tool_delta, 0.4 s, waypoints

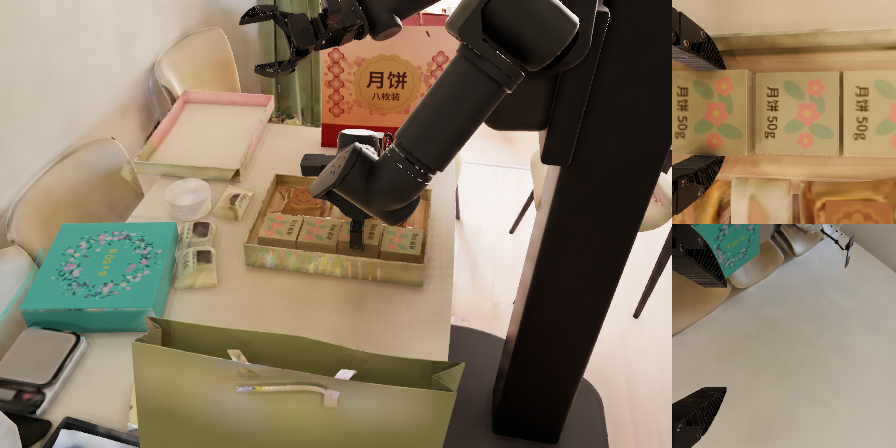R -203 560 1297, -91 -1 -41, -31 -65 70, 105. L 50 915 1085, 0 100 0, 19 0 98, 86. Camera 966, 0 63 78, 100 0 0

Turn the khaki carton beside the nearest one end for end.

R500500500500500500500 L501500512500500500494
